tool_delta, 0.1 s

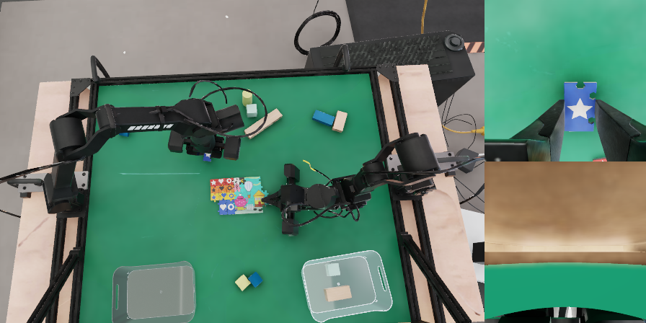R 52 961 182, -90 43 6, -7 0 -100, 0. L -110 943 314, 0 100 0, 99 0 -14, 22. Camera 971, -1 96 29, 100 1 0

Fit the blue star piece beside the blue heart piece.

R506499500500503499500 L500500500500500500494
